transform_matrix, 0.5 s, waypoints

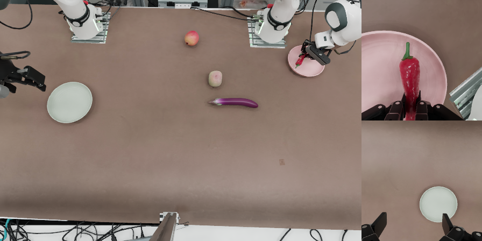R 587 -430 442, 0 3 -100, 6 -100 -3, 89. L 163 672 45, -21 -20 -96, -55 -79 28, 16. Camera 875 33 1034, -32 -1 -95, -2 100 0
right matrix: 0.998 0.056 0.001 0.587 0.056 -0.998 0.032 -0.430 0.002 -0.032 -0.999 0.442; gripper: 0.089
left matrix: 0.808 -0.548 -0.214 0.163 -0.586 -0.787 -0.196 0.672 -0.061 0.284 -0.957 0.045; gripper: 0.016

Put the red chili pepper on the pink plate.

left matrix: 0.808 -0.546 -0.221 0.163 -0.586 -0.787 -0.193 0.673 -0.069 0.286 -0.956 0.045; gripper: 0.042
